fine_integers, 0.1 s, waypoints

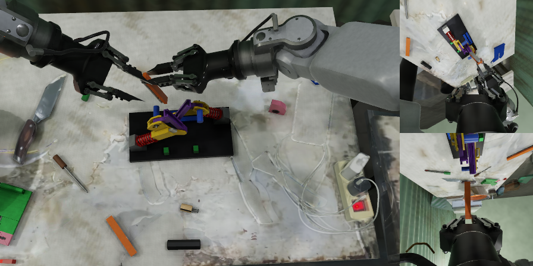R 509 75 277, 4 94 -33, -100 6 5, 16. L 452 77 337, -8 -69 -72, 84 -43 32, 31. Camera 119 -7 996, 35 -2 -94, -5 -100 0
50915,7486,27674,-13824,15184,10456,1587,45232,7676,33672,21676,11474,-5619,3067

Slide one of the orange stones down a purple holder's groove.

48635,7548,26291,-14794,14745,10562,0,45189,7646,33701,21678,11468,-5612,3208
